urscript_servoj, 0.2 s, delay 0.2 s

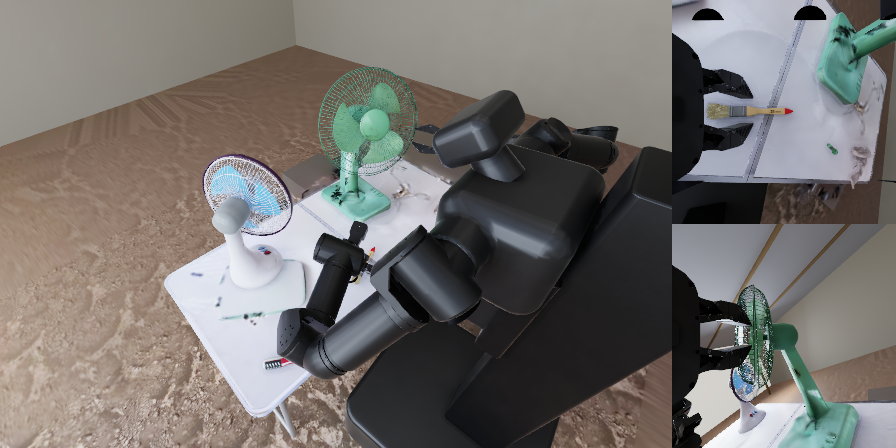R joints 61 -53 -41 -100 -172 52 20, 376 -404 349, 84 51 20, -8 48 -87, 40. L joints -32 37 -64 -119 24 65 -19, 310 -32 19, 11 -49 -87, -97 -23 0, 50. Camera -74 558 945, 46 -53 -71, -76 -65 0
servoj([1.0683, -0.9306, -0.7091, -1.7367, -2.9945, 0.9052, 0.3424]) # right
rq_move(160) # right
servoj([-0.5527, 0.6399, -1.1188, -2.0772, 0.4264, 1.1285, -0.3328]) # left
rq_move(136) # left

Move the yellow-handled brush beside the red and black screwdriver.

servoj([1.0588, -0.9385, -0.7005, -1.7282, -2.9927, 0.9071, 0.3468]) # right
rq_move(162) # right
servoj([-0.5527, 0.6392, -1.1195, -2.0766, 0.4258, 1.1265, -0.3328]) # left
